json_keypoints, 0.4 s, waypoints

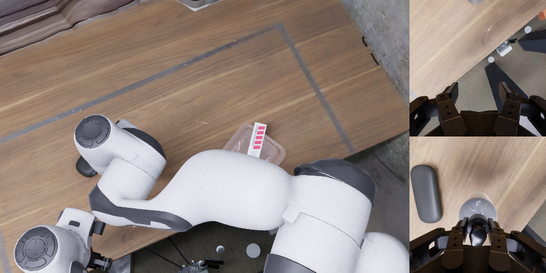R 467 109 171, -2 2 -100, -89 -47 1, 29. L 300 245 222, -1 0 -100, -64 -77 1, 59. Camera 152 20 1273, 28 -13 -95, -41 -91 0
{"right": {"points": [468.7, 107.1, 290.9, 488.1, 120.7, 170.8, 445.1, 98.1, 171.1]}, "left": {"points": [300.6, 245.6, 342.4, 274.5, 214.5, 222.7, 324.9, 275.6, 222.0]}}

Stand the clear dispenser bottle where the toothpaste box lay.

{"right": {"points": [471.4, 109.3, 290.0, 480.5, 114.2, 170.0, 462.4, 105.2, 170.0]}, "left": {"points": [300.6, 245.5, 342.4, 274.4, 214.4, 222.8, 324.8, 275.5, 222.1]}}
